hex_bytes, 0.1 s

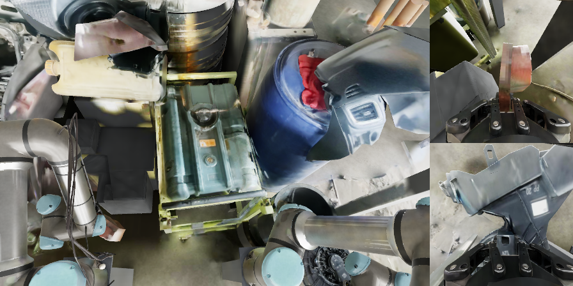R 683 1086 -37, 0 100 0, -92 0 -39, 44. L -419 1290 245, 30 95 5, -43 19 -88, 27. Camera 1707, 11 88 47, 99 -12 0

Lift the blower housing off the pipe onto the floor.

9008518FE8027F8800F687B56F170D87777C90BFFD
